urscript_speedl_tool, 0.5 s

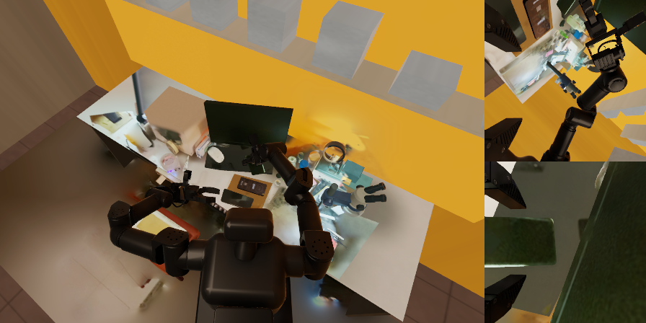R 63 1311 822, -9 93 36, 97 0 25, 108. L -119 1173 534, 99 1 -13, -9 -70 -71, 108. Camera 1334, -1 85 53, 100 1 0

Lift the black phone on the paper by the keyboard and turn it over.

speedl(in_tool([-0.001, 0.000, 0.001, 0.00, 0.00, 0.00]), a=5) # right
rq_move(0) # right
speedl(in_tool([0.000, 0.000, 0.000, 0.00, 0.00, 0.00]), a=5) # left
rq_move(1) # left
